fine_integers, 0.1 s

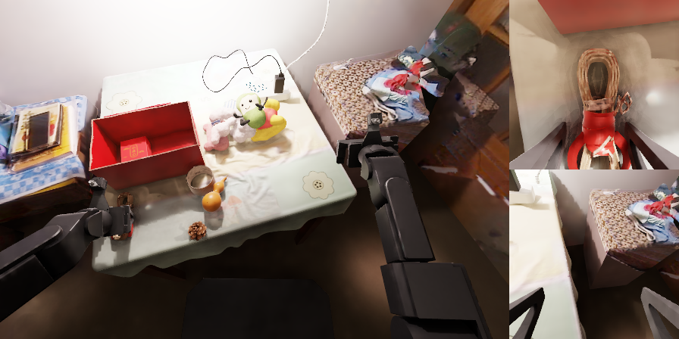R 609 -272 110, 84 -9 -53, -1 -99 16, 99. L 407 386 19, 40 6 -91, 14 -99 0, 58. Base. Camera 217 24 621, 50 0 -86, 1 -100 1
60857,-27163,10965,26275,1039,14397,9928,40709,38584,1885,-30379,-2126,-6446,5784,0,0,0

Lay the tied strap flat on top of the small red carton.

60850,-27184,10954,26276,1036,14394,9928,40715,38660,1470,-30374,-2147,-6409,5846,-1,3,2
